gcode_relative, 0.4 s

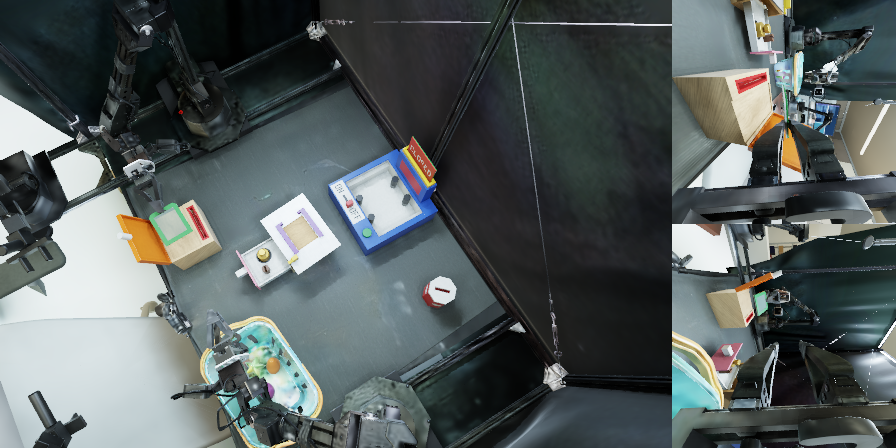R -198 -87 232, -1 100 0, 1 0 100, 29. L -212 221 159, 6 -96 -29, 1 -29 96, 5. Camera -33 -301 1193, 15 26 -95, 86 -50 0

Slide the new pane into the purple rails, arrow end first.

T1 G91 G1 X-2.5 Y6.4 Z-1.0 A0.0 B0.0 C0.0 S29.7
T2 G91 G1 X1.6 Y-41.9 Z18.1 A-4.2 B-0.3 C-0.7 S0.0
